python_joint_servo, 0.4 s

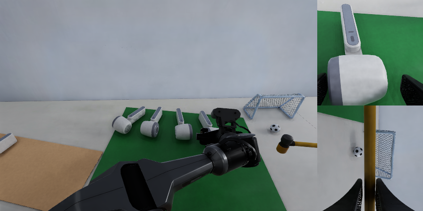R joints -70 96 -20 -81 -64 -69, 275 -443 159, 92 3 -40, 40 1 92, 12. L joints -56 159 -145 50 58 -76, 416 -205 46, 77 -9 -63, -11 -99 1, 84. Camera 11 5 470, 81 1 -59, 2 -100 2
right.servo_j([-1.221, 1.672, -0.346, -1.407, -1.120, -1.200])
right.gripper.move(0.012)
left.servo_j([-0.981, 2.774, -2.529, 0.872, 1.007, -1.327])
left.gripper.move(0.084)

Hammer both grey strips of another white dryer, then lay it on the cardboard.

right.gripper.move(0.000)
left.servo_j([-0.969, 2.809, -2.596, 0.845, 1.042, -1.286])
